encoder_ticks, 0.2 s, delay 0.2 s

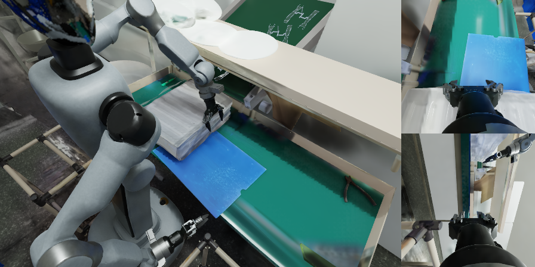R joints -126 80 38 78 -73 5 68, 103 -392 5, 98 -20 -1, 2 0 100, 45. L joints 143 87 -76 -82 -95 30 19, 459 -135 115, 3 -34 -94, -100 -8 0, 102. Camera -159 -593 912, 49 45 -75, 69 -72 1
612,2959,2483,2935,1221,2110,2826,45,3672,3033,1185,1120,967,2389,2260,102

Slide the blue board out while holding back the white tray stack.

635,2924,2451,2950,1260,2078,2799,45,3672,3033,1185,1120,967,2389,2260,102
